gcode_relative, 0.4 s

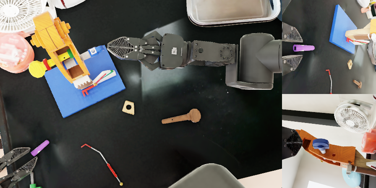R 420 -45 244, 51 85 11, -84 52 -16, 0. L 323 285 20, 20 -82 -54, -97 -24 1, 30. Camera 190 1 928, 16 -8 -98, -46 -89 0

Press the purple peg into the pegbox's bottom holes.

T2 G91 G1 X1.1 Y-4.4 Z-2.2 A-0.1 B-0.2 C0.0 S0.0
